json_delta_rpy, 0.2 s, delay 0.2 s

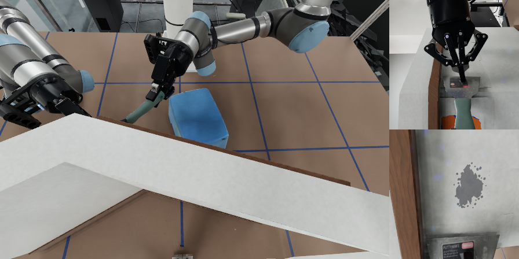R 650 -179 350, 66 73 -19, -15 -13 -98, 0. L 559 -64 358, 90 -43 -5, -4 4 -100, 26. Camera 803 9 703, -41 7 -91, 6 100 5

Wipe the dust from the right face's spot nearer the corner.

{"right": {"position": {"x": 4.5, "y": -5.8, "z": -1.1}}, "left": {"position": {"x": -7.2, "y": 9.0, "z": 0.0}, "grip": 0.01}}
